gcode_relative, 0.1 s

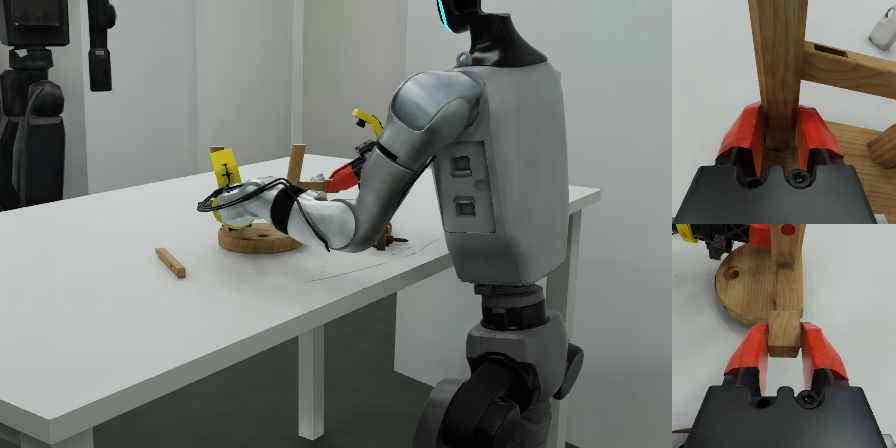R 291 -44 87, 60 64 -47, 71 -70 -5, 18. L 401 73 47, 69 -66 -29, -63 -75 20, 19. Camera -548 1095 352, 57 -79 -23, -81 -59 1

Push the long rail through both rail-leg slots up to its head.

T1 G91 G1 X0.8 Y0.9 Z0.1 A0.0 B0.0 C0.0 S0.0
T2 G91 G1 X0.0 Y0.0 Z0.0 A-0.3 B-0.3 C-1.6 S0.0
